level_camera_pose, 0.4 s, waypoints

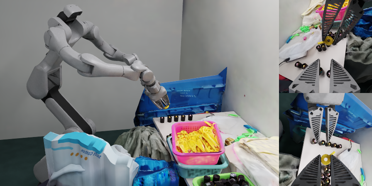R 165 749 1817, 41 79 46, 81 -55 22, 30. L 154 783 1890, 51 67 -54, -85 27 -46, 34. Camera 907, 0 34 94, 100 0 0
R541687704541579546581445522030 L539696722551567446415527454034

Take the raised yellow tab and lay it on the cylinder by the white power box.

R541687704541579547581445522019 L543689721534569435409541496034
